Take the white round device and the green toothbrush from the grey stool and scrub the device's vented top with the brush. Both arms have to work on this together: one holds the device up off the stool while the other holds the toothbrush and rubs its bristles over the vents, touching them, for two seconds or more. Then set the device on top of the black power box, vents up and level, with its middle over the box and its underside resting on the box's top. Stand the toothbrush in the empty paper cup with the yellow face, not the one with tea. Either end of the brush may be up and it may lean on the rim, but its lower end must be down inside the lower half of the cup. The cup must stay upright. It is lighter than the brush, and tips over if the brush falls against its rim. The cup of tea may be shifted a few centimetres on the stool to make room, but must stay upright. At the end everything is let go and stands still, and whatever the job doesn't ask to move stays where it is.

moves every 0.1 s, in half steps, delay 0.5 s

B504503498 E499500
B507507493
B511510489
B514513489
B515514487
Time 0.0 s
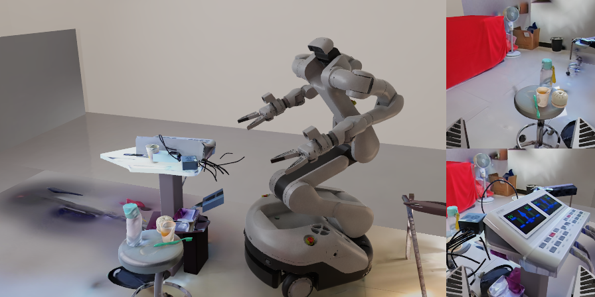C520 R524658768412537469467500594119e676587797 L555665641412535468467502594119e702615710 E500539

B516515487
B516515487
B516515487
B516515487
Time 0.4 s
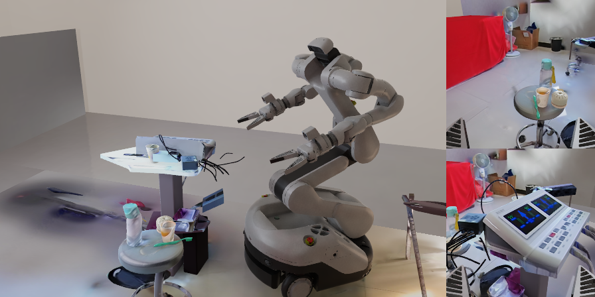C520 R524658767412537470468500595119e676587796 L553665640412535469468502595119e701615708 E500539

B516516487
B516516487
B516516487
B516515486
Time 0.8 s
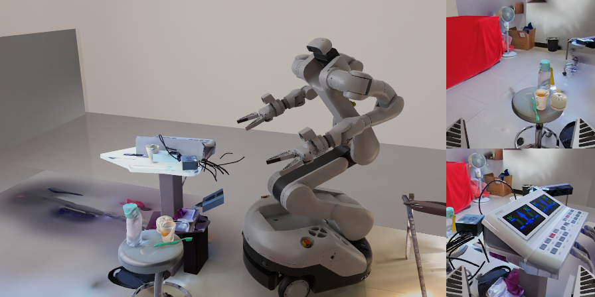C520 R522658765411537472470500595119e675587790 L548665637411535471470502595119e699615701 E500539

B516515486
B516515487
B516515487
B516515487
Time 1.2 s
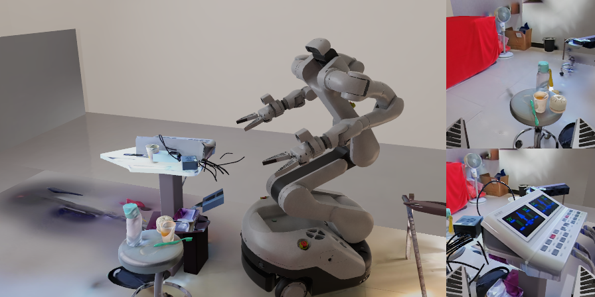C520 R521658763411537475473500596119e674587784 L544665634410535474473502596119e695615694 E500539

B516515487
B516516487
B516516487
B516516487
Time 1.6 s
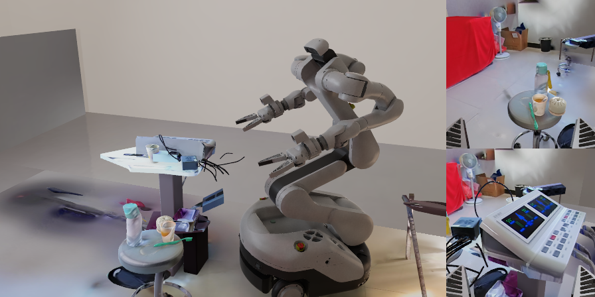C520 R520658761410537477476500597119e674587778 L539665632409535476475502597119e692615688 E500539

B516516487
B516515487
B516515487
B516515487
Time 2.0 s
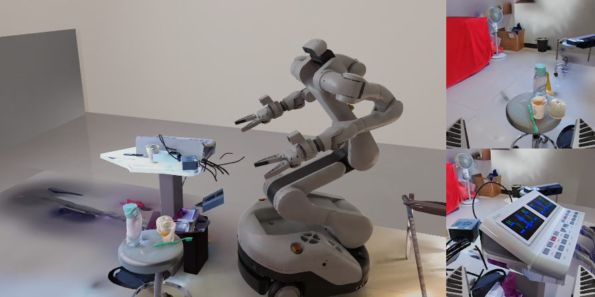C520 R518658759409537479478500598119e672587772 L534665630409535479478502598119e688615681 E500539

B516515486
B516515487
B516516487
B516516487
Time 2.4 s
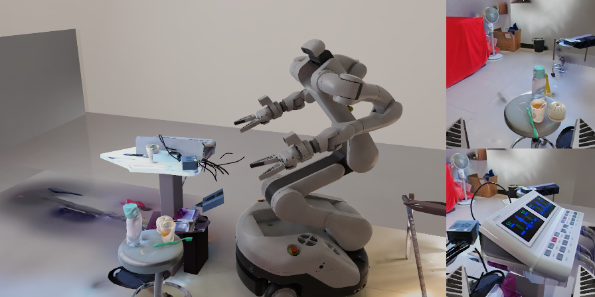C520 R517658757409537482481500598119e671587765 L529665627408535481481502598119e685615675 E500539

B516516486
B516516486
B516515487
B516515487
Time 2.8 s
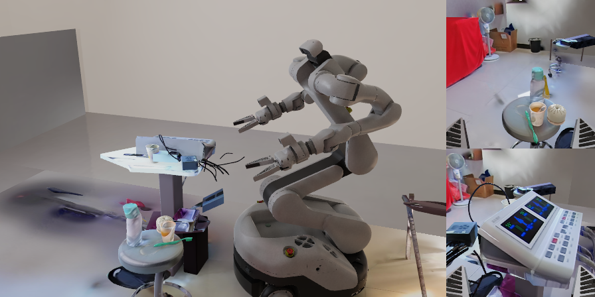C520 R515658756408537484483500599119e670587759 L524665625408535484483502599119e681615668 E500539

B516515487
B516515487
B516516487
B515516487
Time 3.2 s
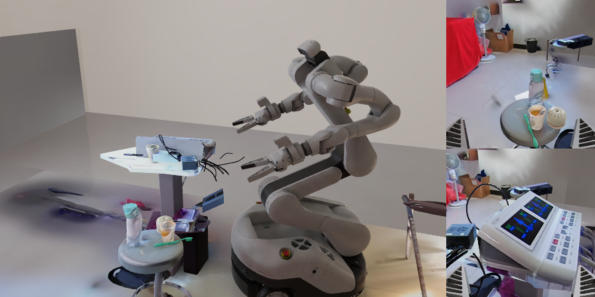C520 R513658754408537487486500599119e668587753 L518665623407535486486502599119e677615662 E500539

B515516486
B515516486
B516515487
B516515487
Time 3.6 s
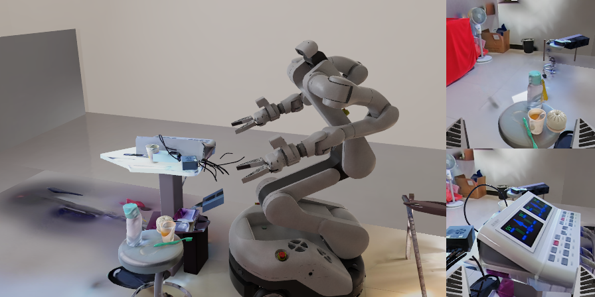C520 R511658752408537489489500599119e666587748 L513665621407535489489502599119e672615656 E500539

B516515487
B516515487
B516516487
B516516487
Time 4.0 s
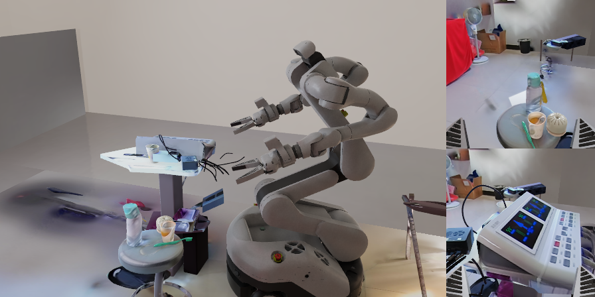C520 R510658750407537492491500600119e664587742 L508665620407535491491502600119e668615650 E500539

B516516487
B516516487
B516516487
B515515486
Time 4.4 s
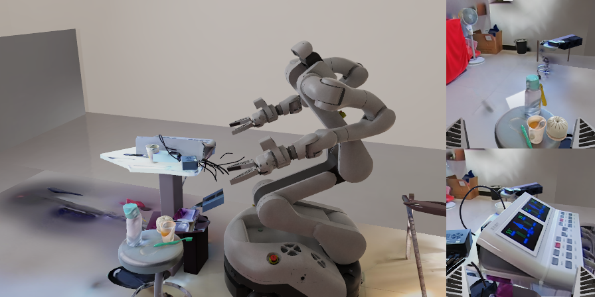C520 R508658749407537494494500600119e662587736 L502665618406535494494502600119e664615644 E500539

B515515487
B515515487
B516515487
B516516486
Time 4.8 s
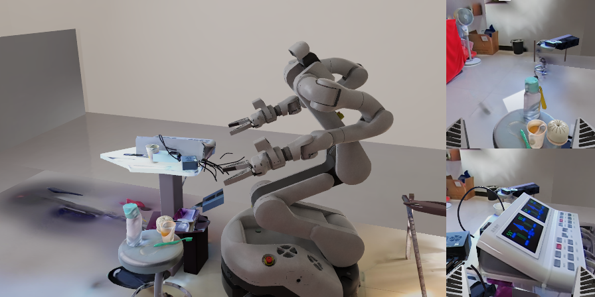C520 R506658747407537497497500600119e660587730 L497665616406535496497502600119e659615638 E500539

B516516486
B516516487
B516516487
B515516487
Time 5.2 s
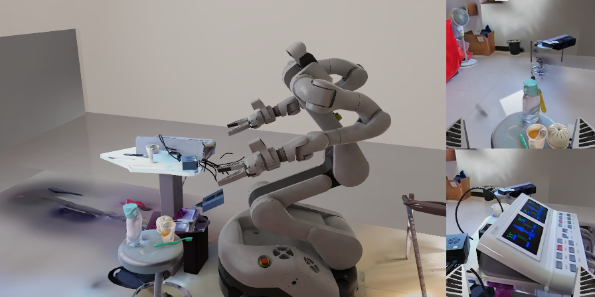C520 R504658746407537499499500600119e657587724 L492665615406535499499502600119e654615633 E500539

B515516487
B515516487
B516515487
B516515486
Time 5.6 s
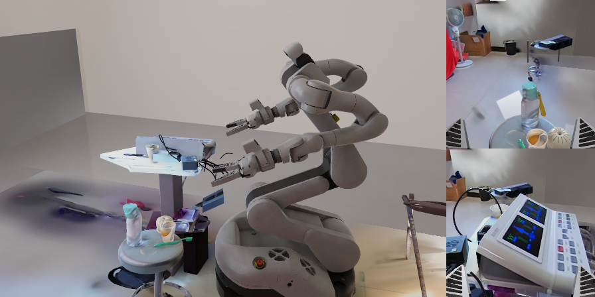C520 R502658744407537502502500600119e655587719 L486665614406535501502502600119e649615627 E500539

B516515486
B516516487
B515516487
B515516487
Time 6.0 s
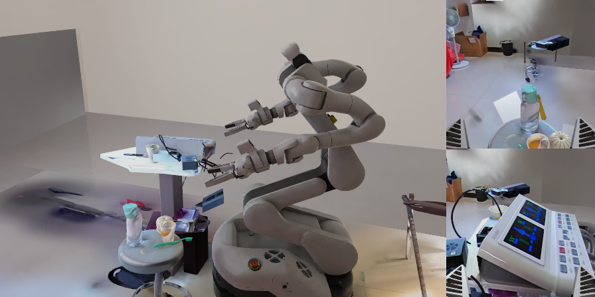C520 R500658742407537504505500600119e652587713 L481665613406535504505502600119e644615622 E500539

B515516487
B515516487
B516515487
B516515487
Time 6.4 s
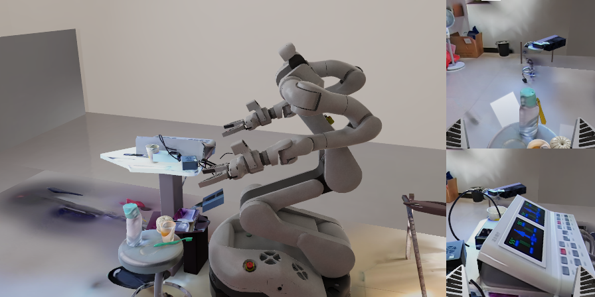C520 R498658741407537507507500600119e649587708 L475665612406535506507502600119e638615617 E500539

B516515487
B516516487
B515516487
B512513491
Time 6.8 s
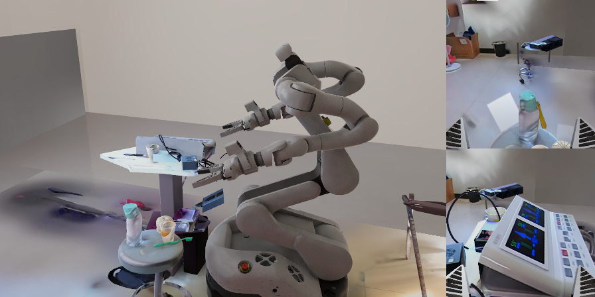C520 R496658740408537509510500599119e646587702 L470665612407535509510502599119e633615612 E500539

B508509494
B505506497
hold
hold
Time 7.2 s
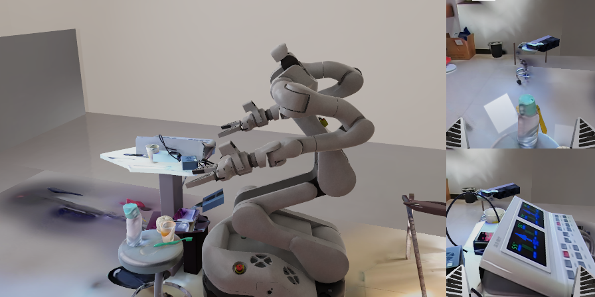C520 R494658739408537512513500599119e643587697 L464665611407535511513502599119e628615607 E500539

hold
hold
hold
R495498493498496502500 L496502499502502498500
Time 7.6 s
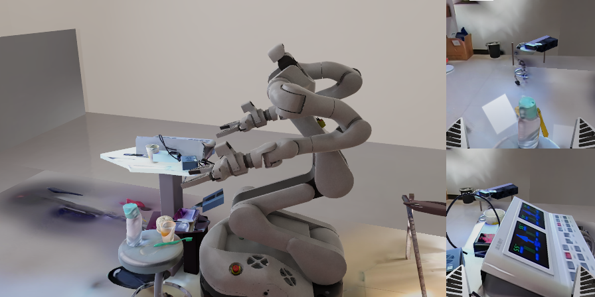C520 R492658738408537513514500599119e641588694 L461665610407535512514502599119e624615604 E500539

R488496485498494502500 L492506497501506496500
R474490471497488504500 L479510497503512494500e475540435
R460486459495480507500e508554545 L471514498505518491500e459558415
R451480450493476509500e506572558 L466518502507522489500
R448478442493474509500 L462518501508522487500
R453478448493478509500 L464516499507520489500
R453478450493478509500 L464514503505520489500e420558426
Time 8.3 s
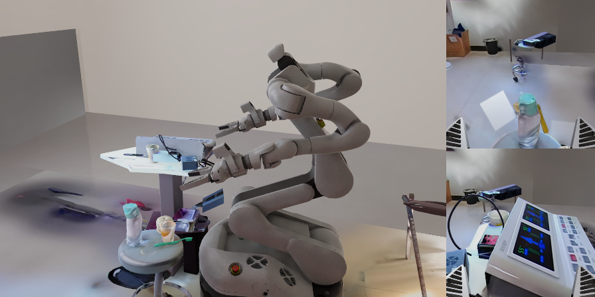C520 R491658735407536510511501599119e641590696 L460667609409538515516501599119e622619601 E500539

R451480446493476509500 L464520503504520485500e408548417
R451482448495476509500 L464520503502520486500
R451480448495476511500e459590568 L464518503502518484500
R449478448493474511500e449588573 L464520505502518482500
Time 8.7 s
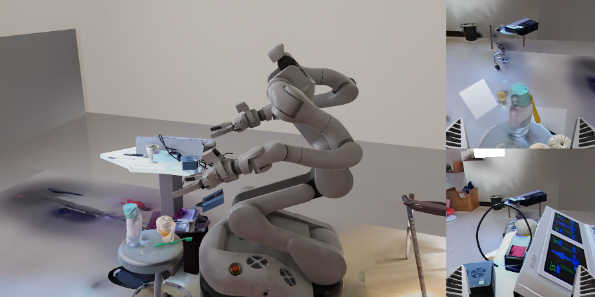C520 R482655725405532493495506600119e641604705 L455672607415545529529495595119e611632586 E500539

R451480448493474509500 L464518505500518484500
R451480450495476509500 L466516504498518484500
R449480448495476509500 L467518508497518480500
R451480450495476509500 L467518506497516480500
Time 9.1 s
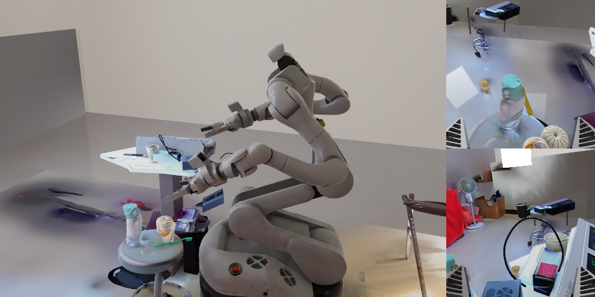C520 R473652715406526477479510597119e636621715 L448677607425553540540488591119e594641572 E500539

R451488446497478506500 L466516504497514480500e396460443
R450496442499478504500 L467518506497514480500e396450447
R457498449500480502500 L467518496494512483500
R459508453506484497500 L471516498494506483495
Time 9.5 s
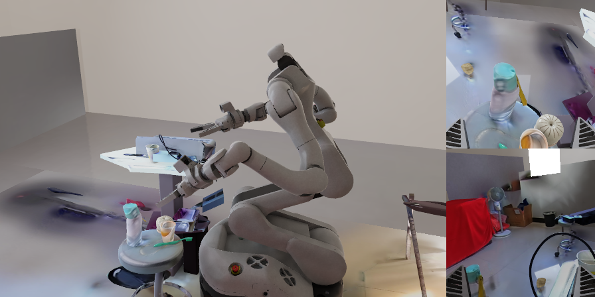C520 R464648704411519460462513591119e624637727 L443682608439562548549482585119e573642559 E500539

R459522449511486492500 L476516503496502482495
R462522455511486492500 L475516493494500485500
R462528459513490492500 L479516493492494485489
R464538456517492488500 L483516494490488485489
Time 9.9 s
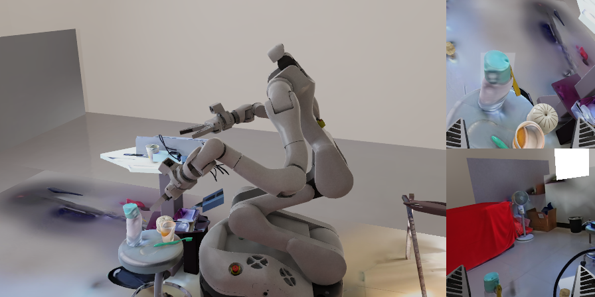C520 R454647694417516446448514584119e608649737 L437688610454571553554475580119e553635548 E500539

R464542456521492487500 L485518490488486485495
R475520475513494494500 L487506490493492493500
R473520477511496492500 L487504492493490495489
R473538461514494486500 L494514503492484489489e466484504
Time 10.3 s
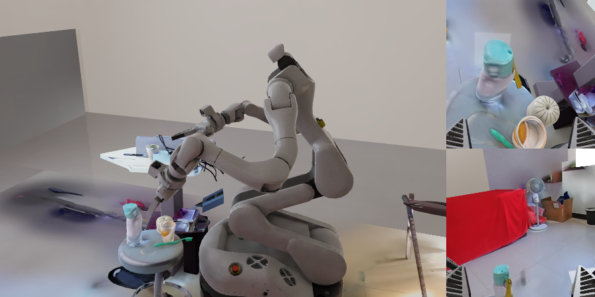C520 R447652684424524439440512579119e591655744 L434692611465578552552470580111e538625543 E500539

R464540456518492485500 L492518501490482485495e456474504
R471516476511496494500e422498506 L483504494493488495500
R471516476511496494500e424492504 L479500495495488495489
R471536463517494488500 L492514503494484489489e462456501
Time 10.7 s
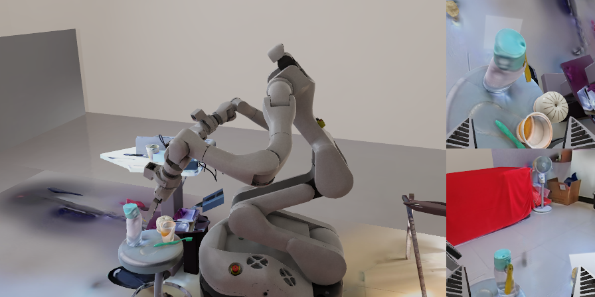C520 R442660677429536439437508578119e574659747 L432696611468584545543471585100e530618542 E500539

R462540459520492485500 L484512498490480487494e454448502
R472514471511496494500 L476496487491486495500
R475516475511496494500 L473494495494486497489
R477542465517492488500e415470501 L488512504492482489489
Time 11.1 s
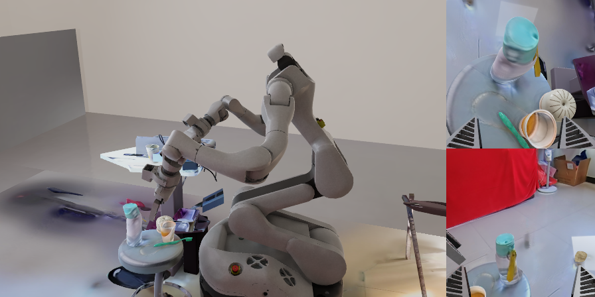C520 R437668669435548441435506576119e557660746 L432700611472588537532472590088e523614542 E500539

R471544464517490488500e402456509 L487514508492480487494e456484516
R469544480519490489495 L481510509492480489489e452482518
R479552481519490489495 L472502500490478489489
R487548480515490490500 L478506505492480489494
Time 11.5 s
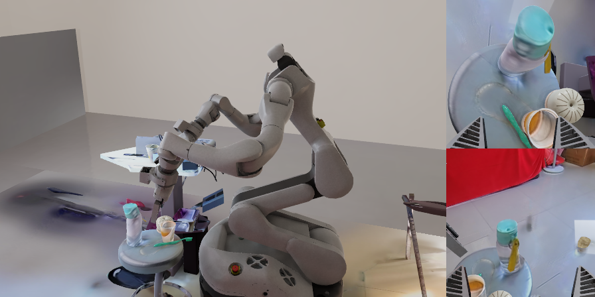C520 R432676663442559444432503574119e540658742 L432704611476593530521475595077e516608543 E500539

R500552484513488490492 L473498508493480491489
R507558489513486492492e458462522 L470498502491480491489
R507562491513486492500e459460524 L456488500491478495494
R500556502513488494493 L456488506493480495489
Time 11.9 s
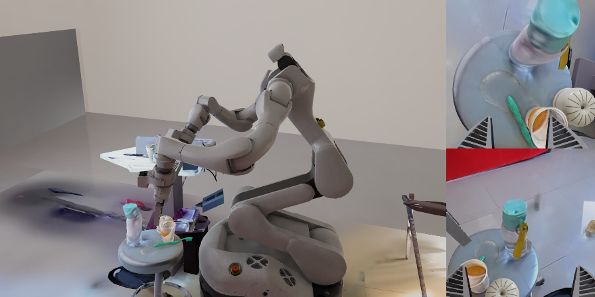C520 R430687656453571449427501568115e525652743 L433710611484597520506480598059e507606547 E500539

R504550497511488494493 L465492511493482493489
R503542496509490495500 L467492512495484495495e449460543
R501530494505492495500e472474502 L468490514496488497500
R499524494506492497495e474474505 L476494513497490496494
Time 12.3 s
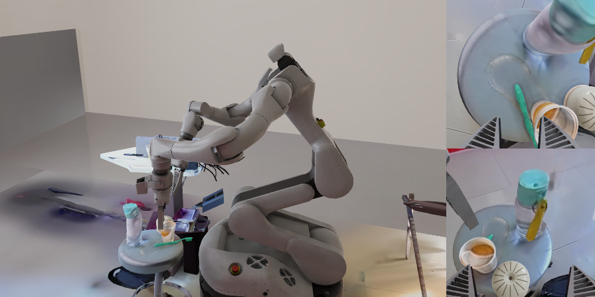C520 R433701652464580452421501561105e517646743 L434716612494599512491488599044e496598552 E500539

R496518497504494499495 L489502510497492496494
R499514494504496499500 L495504507497494496500
R501514494502496500500 L495502507497494496500
R501514496502496498500e484482504 L495502507497494496500e481480525
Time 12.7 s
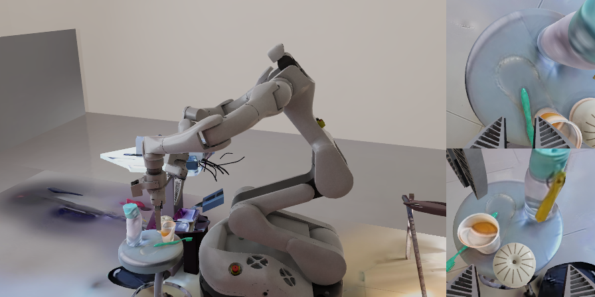C520 R435712652472586456416501554098e512641744 L431717611500600506479494598032e486591559 E500539

R500512498e483478506 L495500507e483478522
R492500499502500502500 L485494510
R496504499502498500500 L489496508500496500500
R505510495 L499502506499494496500
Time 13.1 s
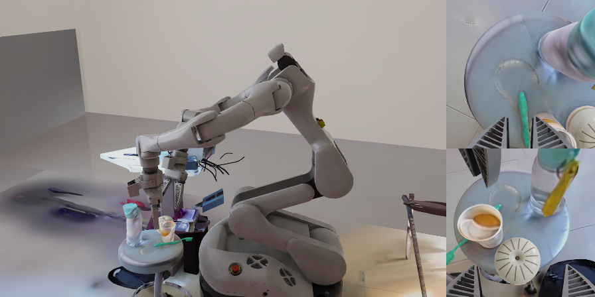C520 R436716651475587458414500551093e508638744 L430718612503600504474497597026e482589564 E500539

R501510496502498498500 L501506504497494496500e483486526
R499506496e488486504 L501506504e485482524
R497500496e491486507 L485490510
R492492497 L491492507
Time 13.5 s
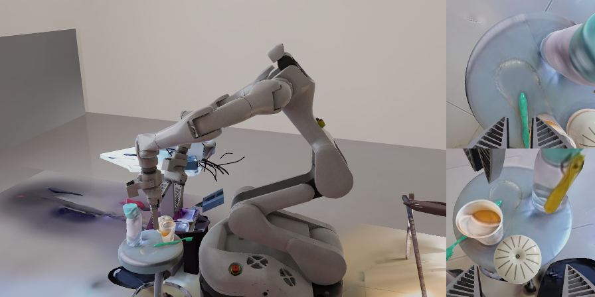C520 R436719651477588459413500549093e506636744 L429719613504600503472499596026e479586568 E500539

R498498498 L499500504
L501500504
L501500506
hold
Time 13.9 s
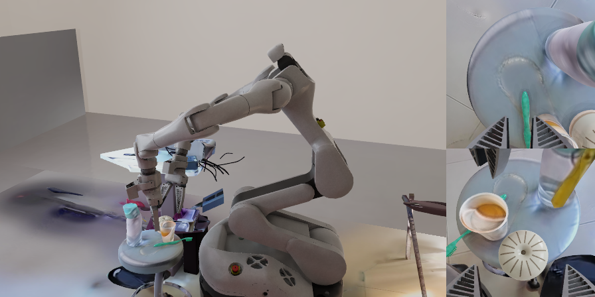C520 R437721651479589460412501548093e505634744 L429720612506600501470501595026e477584571 E500539

hold
hold
hold
R500510498 L502512502500502500500
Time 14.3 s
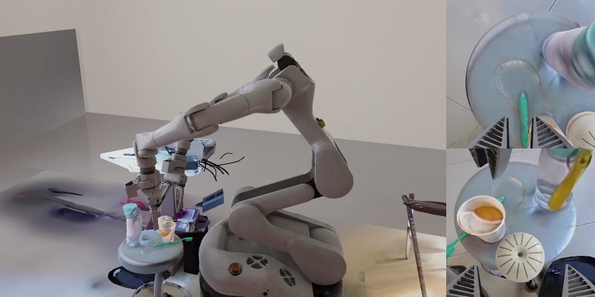C520 R437720651478589460412501548093e504633744 L429719613506600502470500595026e477584571 E500539

R500520498498498502500 L503522504
R496538488 L504544501500504498500
R492552483 L504560499
R491552477 L510564499
R491542479 L510556499
R492532483 L508546497
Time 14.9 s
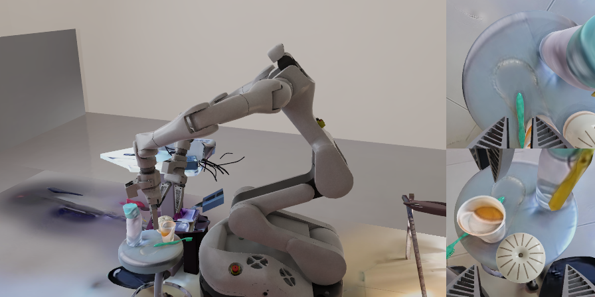C520 R437721650478589459412501548093e504634744 L429720614506600503470499595026e476584572 E500539

R494524487 L507538495
R497518490 L507532495
R499514492 L507526495
R497510494 L505522495
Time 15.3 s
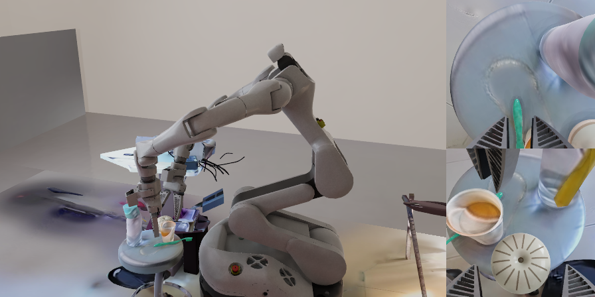C520 R435730648478588459412500548093e505636741 L429730615506600503470499595026e475589576 E500539

R499508496 L503516496
R499508496 L503514496
R499508496 L505512495
R497508496 L505514495
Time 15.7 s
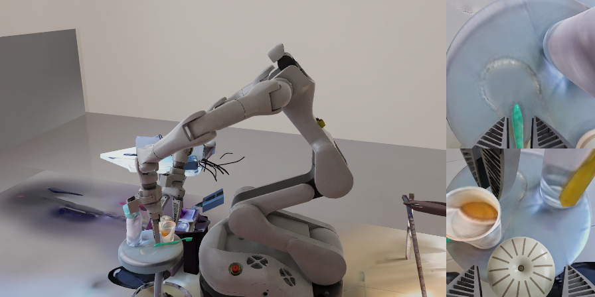C520 R434735645478588459412501548093e505637737 L429737615506600503470499595026e474593579 E500539

R498508498 L503512496
R500506498 L503512496
R500504498 L503512496
R500504500502500500460 L505508493498502500474
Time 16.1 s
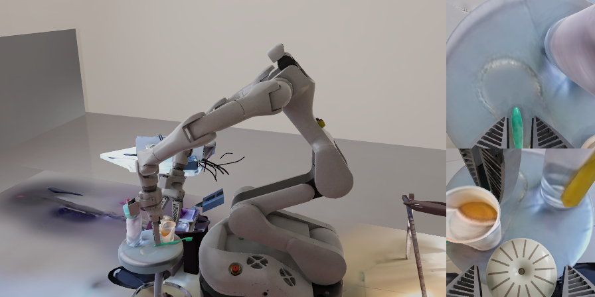C520 R434736645478588459412501548093e505638736 L429739615507600503470499595026e473595580 E500539

R500502500502500500460 L505504493498502500474
R502502500500500500460 L501502494498502500491
R500502502500500500460 L499502492498502500491
R500502502500500500460 L499502492498502500491
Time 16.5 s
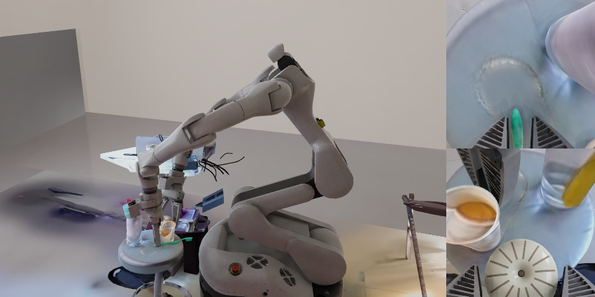C520 R433737644478588459412501548093e505638735 L430741615506600503470499595026e473596581 E500539

L501502496
L501502496
L501502496
L501502496
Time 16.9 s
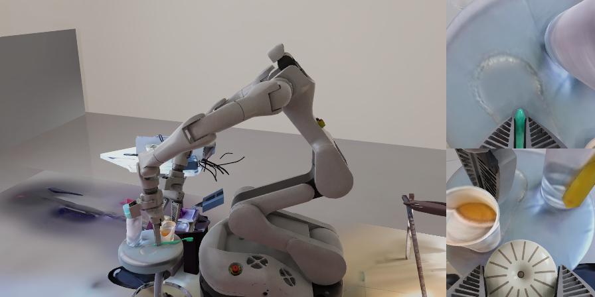C520 R433737644478588459412500548081e505638735 L430742616507600503471499596010e473596581 E500539

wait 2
R500496502 L501496494
R500490502 L503490492
R498474502 L504470483
R494460501 L504452481
R492448501 L499426478
R490442503 L499408476
R490438503 L486394488503502504491
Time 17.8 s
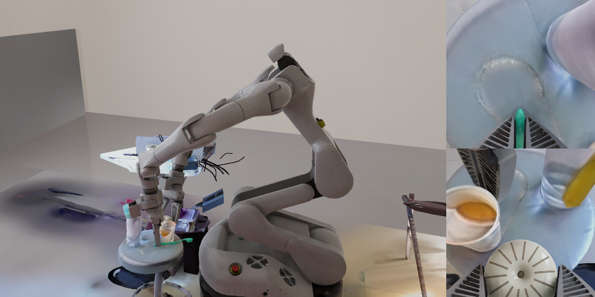C520 R434737644478588459412501548081e505638735 L430742615507600502472500596010e473596580 E500539

R490438501 L478390499503508506491
R488452500501502506490 L469404512503510508491
R486466500501504508490 L466420519503512510491
R492476497501504508490 L467426525503514510491e501448504
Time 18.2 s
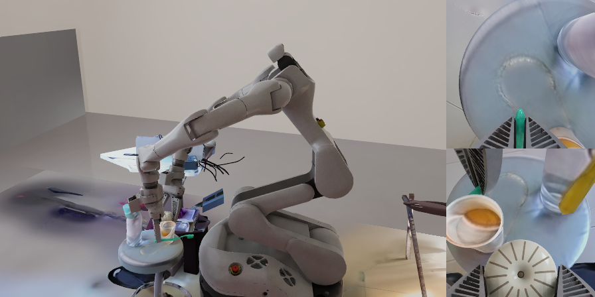C520 R434730645478589459412501548081e504636737 L431732609507600500472501596010e476590574 E500539

R499488496 L478452515501508506491e496456513
R497492496501502504490 L469444524503508508491
R492490497501504508490e499496506 L468436529503512508491
R489488493499506510490e501498506 L468428529503514510491
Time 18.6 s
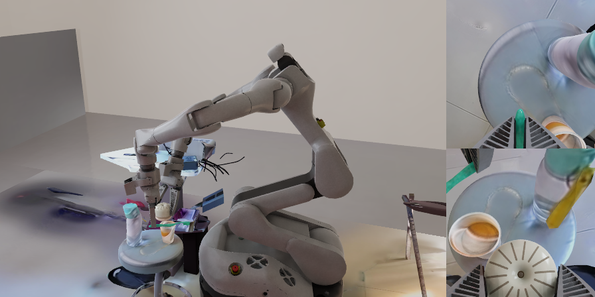C520 R432720645476588460413498549081e502634738 L427713608503600500478500597010e479580568 E500539

R489488495499504508490 L478452519501510506491e500458514
R489486493499504508490 L476456519501510506491e495456523
R489486491499504510490 L460436536501514510491
R491488493501504510490 L459432540503514510491
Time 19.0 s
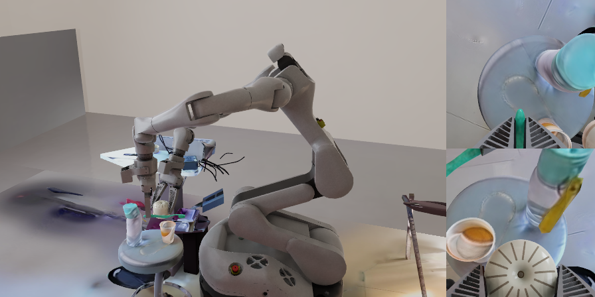C520 R430718645471587461414494551081e503635738 L422703610498600500484499599010e479572569 E500539

R491488493501506510490 L460452546501514510491
R491488491499506510490e500500500 L455466554501514510491e484472549
R495490491499504508490e499496504 L455474558501514508491e481474555
R483484494502504512490 L450472561501514510491
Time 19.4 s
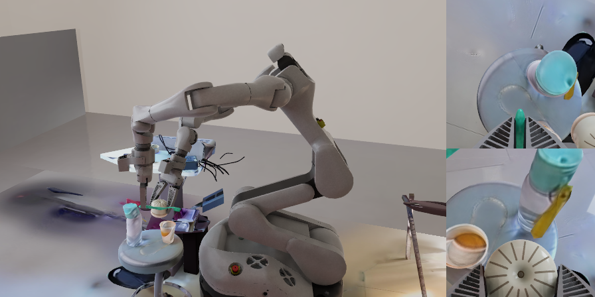C520 R428716645464585463416488554081e504635739 L417694613493600500492499600010e479566571 E500539

R481482494502506512490 L452478565501514510491
R490486489499506510490 L458484564499516508491
R497490490499502506490 L477492541501510504491
R497492490499502506490 L477492541501510504491
